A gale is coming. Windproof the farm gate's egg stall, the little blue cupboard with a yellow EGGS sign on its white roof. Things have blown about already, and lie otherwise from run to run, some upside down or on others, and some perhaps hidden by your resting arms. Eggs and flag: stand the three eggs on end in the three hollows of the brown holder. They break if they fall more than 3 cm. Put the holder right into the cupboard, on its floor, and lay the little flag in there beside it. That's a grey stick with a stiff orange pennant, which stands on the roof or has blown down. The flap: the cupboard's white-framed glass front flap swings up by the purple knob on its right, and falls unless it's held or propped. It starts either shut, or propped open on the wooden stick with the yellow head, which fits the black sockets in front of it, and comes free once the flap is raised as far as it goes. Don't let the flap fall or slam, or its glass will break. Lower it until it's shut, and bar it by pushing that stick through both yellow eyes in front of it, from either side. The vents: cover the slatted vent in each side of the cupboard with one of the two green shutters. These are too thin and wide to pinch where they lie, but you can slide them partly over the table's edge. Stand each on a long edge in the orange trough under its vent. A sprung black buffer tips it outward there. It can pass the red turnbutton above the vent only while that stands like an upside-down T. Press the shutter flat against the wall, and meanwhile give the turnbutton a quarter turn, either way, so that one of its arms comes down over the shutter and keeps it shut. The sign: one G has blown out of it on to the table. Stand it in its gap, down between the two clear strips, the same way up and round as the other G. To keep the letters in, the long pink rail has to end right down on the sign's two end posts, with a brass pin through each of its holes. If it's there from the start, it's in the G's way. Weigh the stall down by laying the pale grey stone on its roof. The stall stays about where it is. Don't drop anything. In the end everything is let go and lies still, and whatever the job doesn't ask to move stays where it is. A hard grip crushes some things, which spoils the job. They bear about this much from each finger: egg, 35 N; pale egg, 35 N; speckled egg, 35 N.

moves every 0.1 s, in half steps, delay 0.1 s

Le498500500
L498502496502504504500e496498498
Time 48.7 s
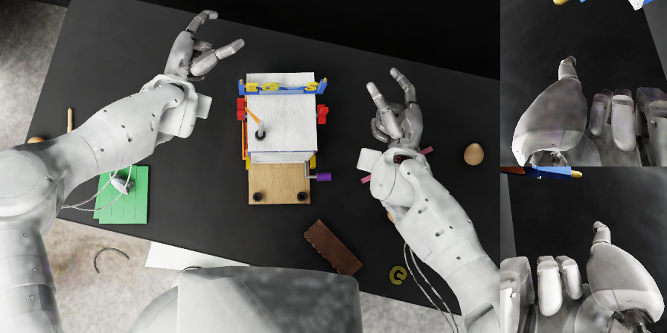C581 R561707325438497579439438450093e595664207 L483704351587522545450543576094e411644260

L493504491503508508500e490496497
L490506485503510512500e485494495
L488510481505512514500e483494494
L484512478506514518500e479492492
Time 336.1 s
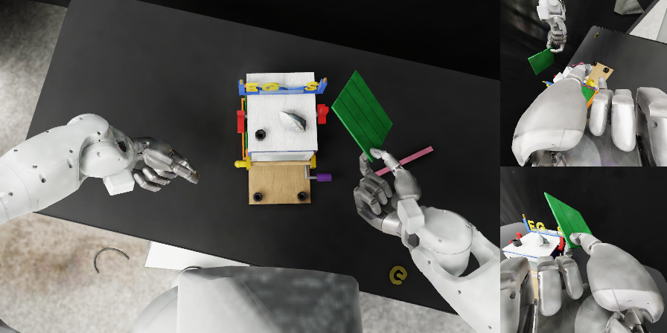C581 R553697289463484592562423512002e612643183 L465717276582518446489598516025e383634242

R506572518455510533500e487528529
R499568514454512539500e485532530
R491564511454514545500e483534530
R483556512455514549500e479538528
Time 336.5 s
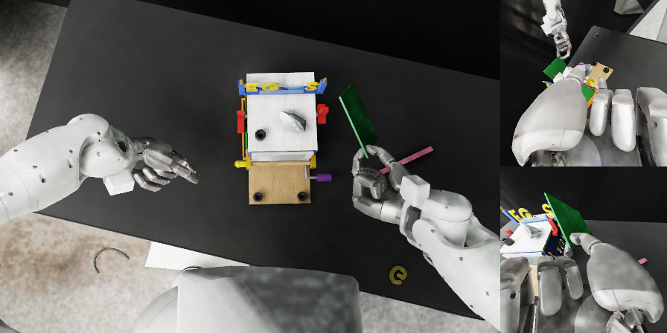C581 R555712292473508596582450527002e609649189 L465717276582518446489598516026e383634242

R477544512457514555500e477540527
R473532511462516558500e476538523
R475522513466516560500e476538519
R477514514470516557500e476536517
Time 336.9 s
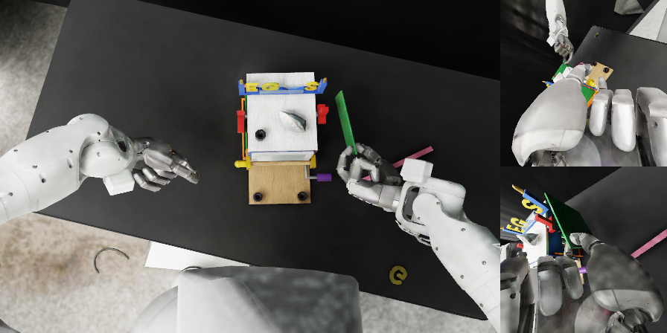C581 R550721295477528593597498525002e605657194 L465717276582518446489598516026e383634242

R481506514475516553500e475532513
R485502514481514548500e477530510
R491500513484512542500e481524508
R495498511489510531500e486518505
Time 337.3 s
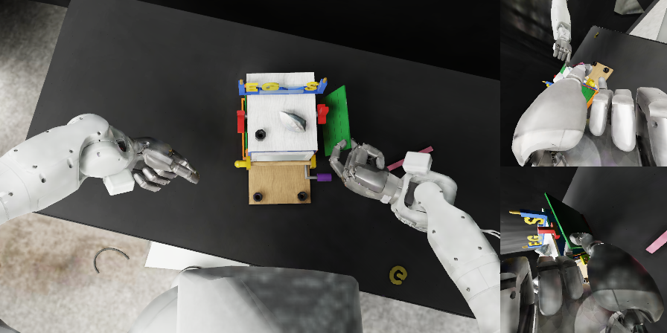C581 R547723298475534591593535512002e600663196 L465717276582518446489598516026e383634242

R499498506496506517500e492510503
Re496504500
hold
hold
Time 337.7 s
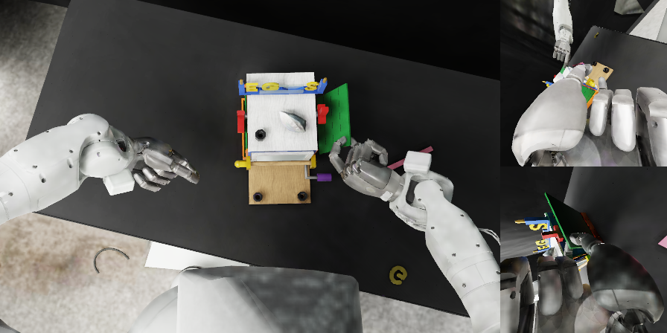C581 R547722299475535590587549506002e598666197 L465717276582518446489598516026e383634242

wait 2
R494500501
R492502501
R492502503
R492502503
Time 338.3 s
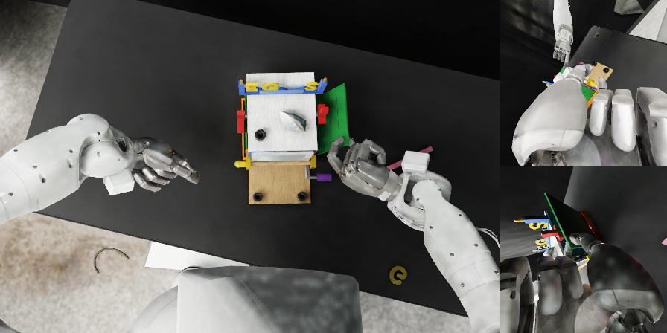C581 R546722300474535590587549506002e598666197 L465717276582518446489598516026e383634242

R492502503502500500500e489518493
R494502503e489520491
R494504499
R494502501
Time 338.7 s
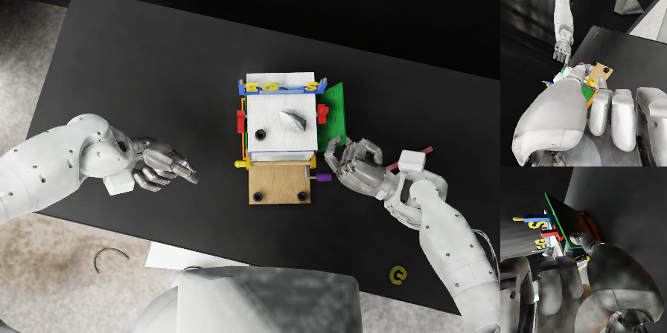C581 R544723300474534590587549506002e596669197 L465717276582518446489598516026e383634242

R496500500
R496502500
R496504500e491512495
R496506500e491514493
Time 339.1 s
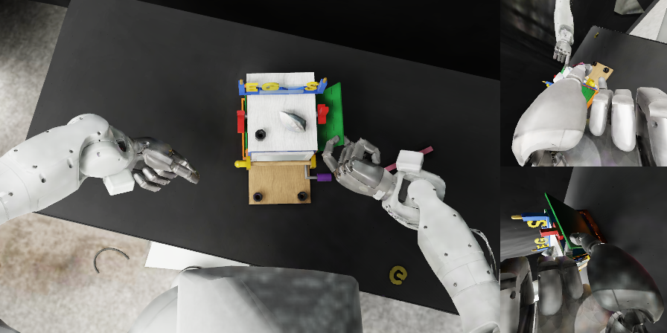C581 R543723300474534590587549506002e596669197 L465717276582518446489598516026e383634242

R496508498500500498500
R496506498
R496504500502500498500
hold
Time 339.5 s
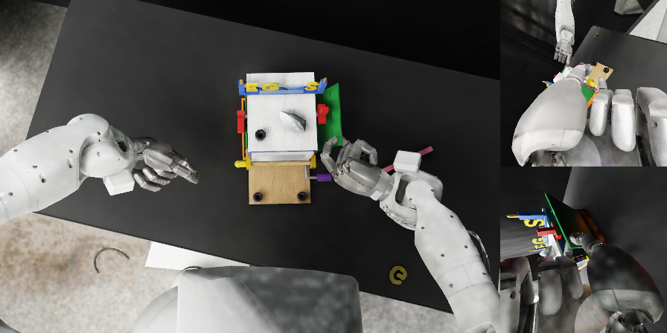C581 R543724300475534590587548506002e595671196 L465717276582518446489598516026e383634242

hold
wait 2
R500504500
R500506500
R498504500
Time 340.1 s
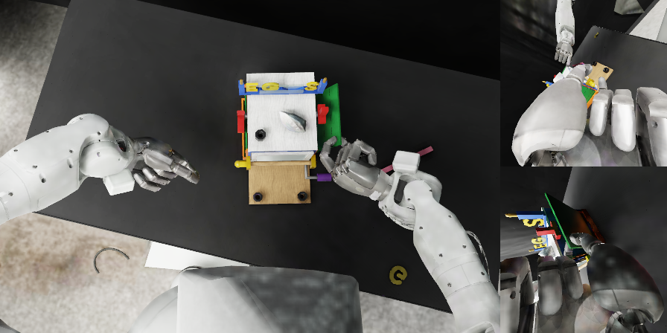C581 R542725300475534591588548506002e594671196 L465717276582518446489598516026e383634242

R498504500
R500506500
R500506500
R500506500
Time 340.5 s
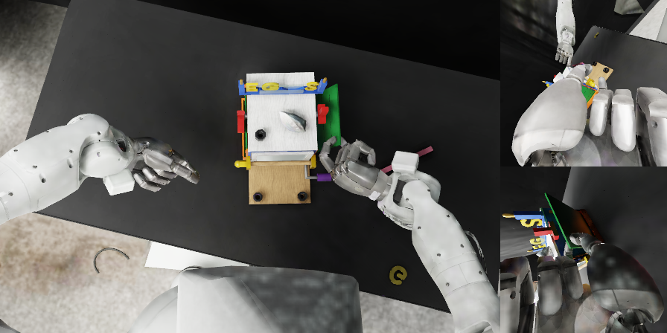C581 R542726300475534591588548506002e594672196 L465717276582518446489598516026e383634242

R500506500
R498504498
R498504498e491510495
R500506500e491512495
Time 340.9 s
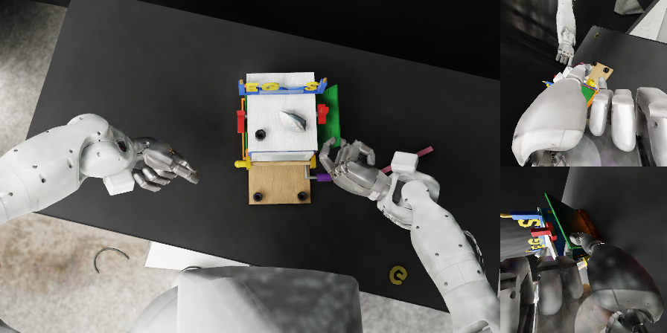C581 R542727300475534591588548506002e593672197 L465717276582518446489598516026e383634242

R498508498
hold
R500502500
R500506500
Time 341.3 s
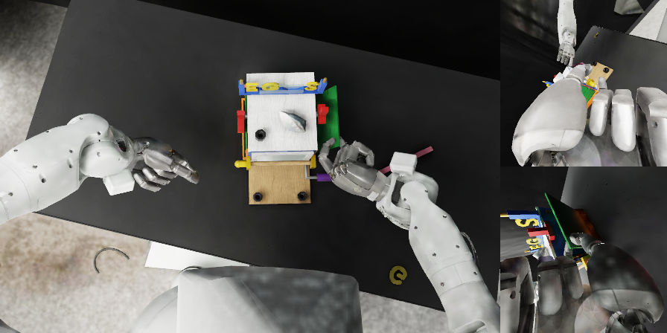C581 R542728300475534591588548506002e592674196 L465717276582518446489598516026e383634242

R498506500
R498508500
R500508500
R500508498
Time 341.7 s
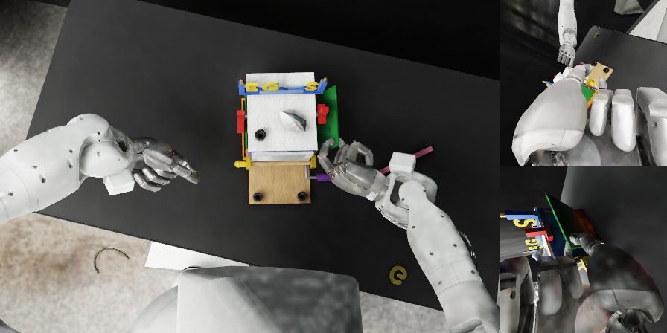C581 R542729300475534591588548506002e591674197 L465717276582518446489598516026e383634242

R500506498
R500506500
R500508500
R500500500
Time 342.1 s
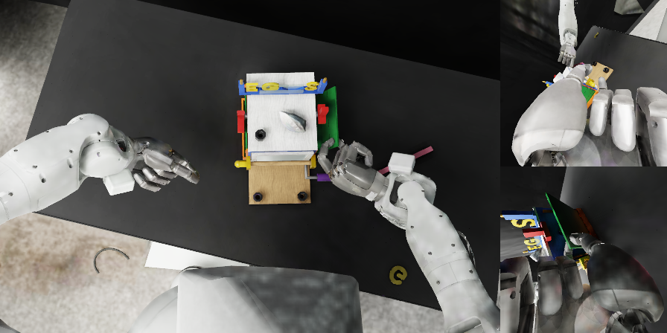C581 R542730300475533591587549506002e591675197 L465717276582518446489598516026e383634242

R500500500500500500500
hold
hold
hold
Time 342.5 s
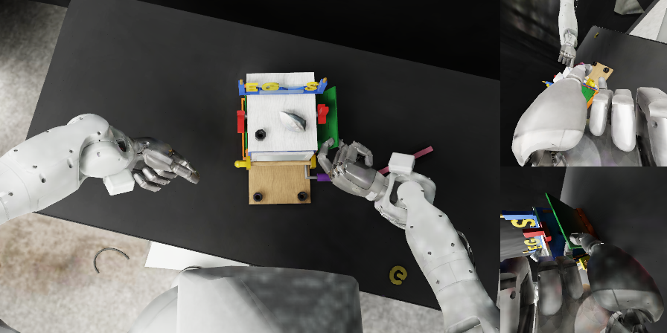C581 R542730300475533591587549506002e590675197 L465717276582518446489598516026e383634242

hold
R500502500500500500516
R500502500500500500516
R500500500500500500509
hold
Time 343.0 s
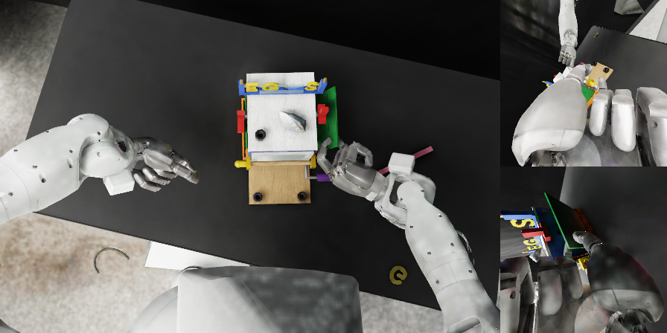C581 R542730300474533591587549506013e590675197 L465717276582518446489598516026e383634242

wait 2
R512480495
R523462488
R529458485500500500509
R528458483500500500509
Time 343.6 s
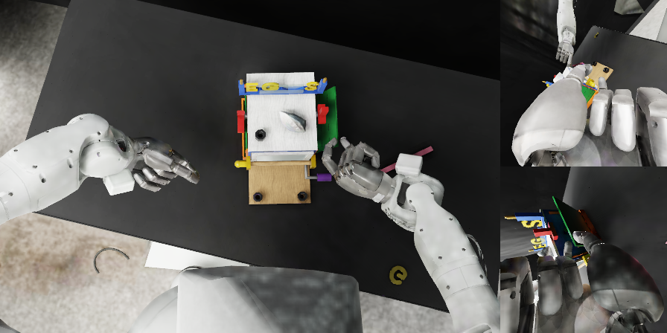C581 R545725299474533591587549507015e594672194 L465717276582518446489598516026e383634242

R543454484500500498531
R559452484500500498528
R537472490500500500512
R510496497
